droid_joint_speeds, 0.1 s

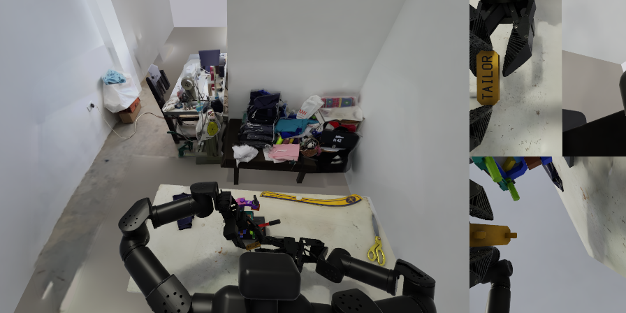R joints -55 -72 96 -124 104 13 -36, 277 -5 173, 1 100 -1, -90 2 44, 37. L joints -86 50 -91 -113 18 -26 -68, 277 7 173, -38 -50 -78, -21 87 -45, 67. Camera -62 75 1182, 63 3 -77, 7 -100 1

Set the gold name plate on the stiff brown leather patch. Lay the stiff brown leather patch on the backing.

[0.01, -0.17, 0.00, 0.02, -0.02, 0.04, -0.22, 0.60, 0.00, 0.00, 0.00, 0.00, 0.00, 0.00, 0.00, 0.43]
